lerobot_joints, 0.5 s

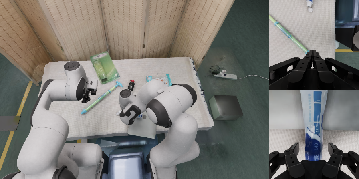R joints 12 15 21 -150 -19 164 105, 342 5 38, 1 1 -100, -98 17 -1, 64. L joints -1 -40 -1 -153 0 113 45, 331 240 315, -1 1 -100, -100 2 1, 1. Camera -115 -22 1198, 50 -3 -86, -2 -100 2
{"right_j1.pos": 12.3, "right_j2.pos": 14.7, "right_j3.pos": 20.7, "right_j4.pos": -150.4, "right_j5.pos": -18.6, "right_j6.pos": 163.8, "right_j7.pos": 105.3, "right_grip.pos": 75, "left_j1.pos": -0.7, "left_j2.pos": -40.0, "left_j3.pos": -1.0, "left_j4.pos": -153.2, "left_j5.pos": -0.2, "left_j6.pos": 112.7, "left_j7.pos": 44.6, "left_grip.pos": 1}

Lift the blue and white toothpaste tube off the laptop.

{"right_j1.pos": 12.5, "right_j2.pos": 15.3, "right_j3.pos": 20.4, "right_j4.pos": -150.1, "right_j5.pos": -18.7, "right_j6.pos": 163.9, "right_j7.pos": 105.4, "right_grip.pos": 70, "left_j1.pos": -0.7, "left_j2.pos": -40.0, "left_j3.pos": -1.0, "left_j4.pos": -153.2, "left_j5.pos": -0.2, "left_j6.pos": 112.7, "left_j7.pos": 44.6, "left_grip.pos": 0}
